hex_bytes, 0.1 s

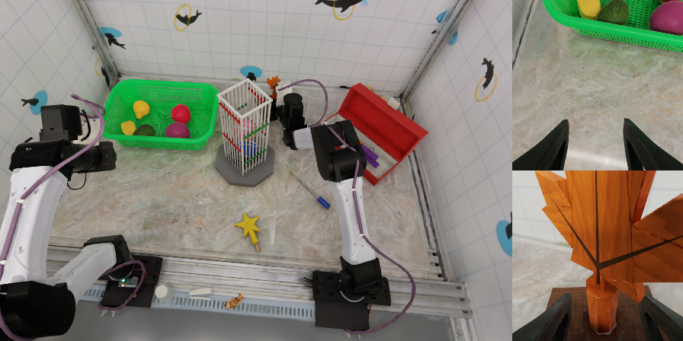R 85 761 775, -27 23 93, 96 0 28, 50. L -371 630 418, -7 83 56, 99 0 13, 40. Camera 829, 2 85 52, 100 -2 0

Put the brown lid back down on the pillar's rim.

800800800800800800792800800800800800800959
